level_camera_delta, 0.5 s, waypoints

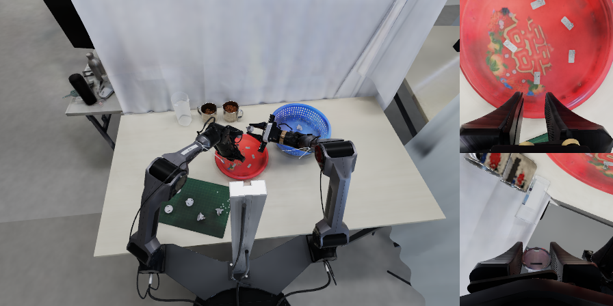R 90 814 629, -87 21 44, -33 42 -84, 33. L 2 881 533, 19 97 14, 81 -7 -58, 26. Camera 972, 0 85 53, 100 0 0

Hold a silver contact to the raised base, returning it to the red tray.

R512495506501498500467 L509532502503500506499
